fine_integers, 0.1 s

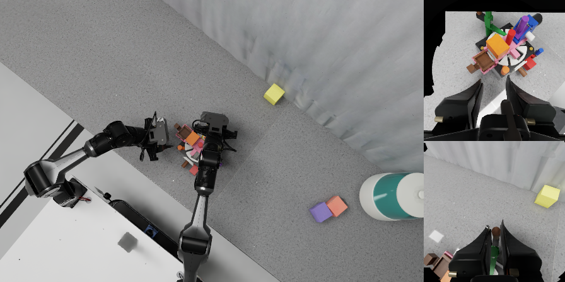R 538 -6 131, 68 35 -65, 47 -88 1, 13. L 365 93 120, 42 -40 -82, -69 -73 0, 40. Camera 274 -165 1503, 13 9 -99, 61 -79 1
53805,-604,13065,-26035,-6503,-12097,1343,36537,9325,11985,26007,-10314,8191,3951

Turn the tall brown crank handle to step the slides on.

53323,379,13114,-25943,-6493,-12146,0,36560,9321,11984,26013,-10298,8187,3849
